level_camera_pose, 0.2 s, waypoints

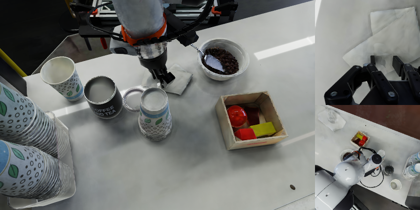R 0 514 352, 14 99 9, 61 -1 -80, 35. Camera 532, -1 89 46, 100 2 0
R500629338514599509561499420035

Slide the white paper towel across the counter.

R492630346514598512563501422035
